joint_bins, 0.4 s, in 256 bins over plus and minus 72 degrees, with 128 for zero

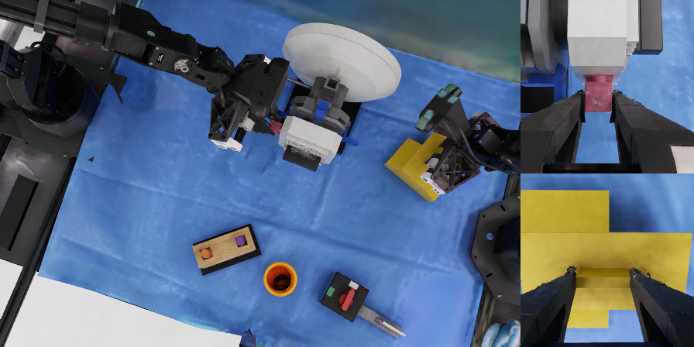R joints -28 -15 57 -4 35 -1, 118 -246 68, 15 22 -96, 92 -40 5, 35. L joints 13 -10 37 -29 25 39, 47 61 164, -5 -64 -76, -100 9 0, 17. Camera -185 8 911, 19 6 -98, 31 -95 0

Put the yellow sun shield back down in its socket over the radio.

129 123 124 129 137 127 0 120 126 130 166 120 96 0
